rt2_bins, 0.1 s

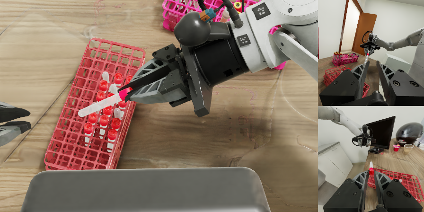R 331 26 220, -20 88 -43, 97 11 -21, 13. L 285 159 241, 21 -98 -1, -93 -20 30, 25. Camera 6 -4 842, 44 -2 -90, -1 -100 1

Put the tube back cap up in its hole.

0 129 133 125 106 115 134 255 126 135 128 128 128 128 175
